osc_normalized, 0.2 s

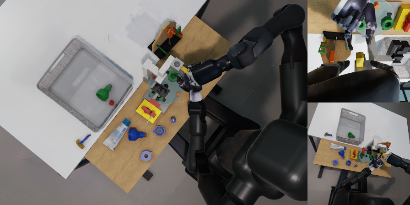R 377 -128 273, 46 2 -89, -1 100 1, 37, tips -30 92 161, -35 147 176, -32 94 110, -52 98 108, -68 101 103. L 418 -123 185, 55 28 79, 49 -87 -3, 45, tips -7 105 161, -6 173 167, 9 105 109, 27 109 111, 48 115 108. Camera 356 140 1351, 6 -8 -99, -81 -59 0

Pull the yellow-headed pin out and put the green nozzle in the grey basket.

[0.010, 0.011, -0.015, -0.009, -0.049, -0.001, -0.15, 0.000, 0.000, 0.000, 0.000, 0.000, 0.000, 0.000, 0.000, 0.000, 0.000, 0.000, 0.000, 0.000, 0.000, 0.000, 0.034, -0.009, 0.002, -0.025, 0.010, 0.010, -0.38, 0.000, 0.000, 0.000, 0.000, 0.000, 0.000, 0.000, 0.000, 0.000, 0.000, 0.000, 0.000, 0.000, 0.000, 0.000]
